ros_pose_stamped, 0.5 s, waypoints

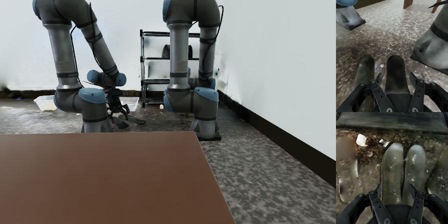R 366 -198 31, 39 -2 -92, 8 -99 5, 81. L 164 192 27, -57 -35 -74, -53 85 0, 82. Camera -869 -54 392, 96 -4 -29, -4 -100 0
right_pose: {position: {x: 0.3662, y: -0.1985, z: 0.0305}, orientation: {x: 0.979, y: 0.047, z: 0.200, w: 0.018}}
right_gripper: {position: 0.0813}
left_pose: {position: {x: 0.1644, y: 0.1924, z: 0.0269}, orientation: {x: 0.256, y: -0.898, z: 0.096, w: 0.344}}
left_gripper: {position: 0.0816}

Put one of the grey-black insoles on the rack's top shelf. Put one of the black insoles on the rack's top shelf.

right_pose: {position: {x: 0.3672, y: -0.1980, z: 0.0211}, orientation: {x: 0.978, y: 0.050, z: 0.203, w: 0.014}}
right_gripper: {position: 0.0811}
left_pose: {position: {x: 0.1634, y: 0.1917, z: 0.0169}, orientation: {x: 0.255, y: -0.899, z: 0.096, w: 0.344}}
left_gripper: {position: 0.0812}
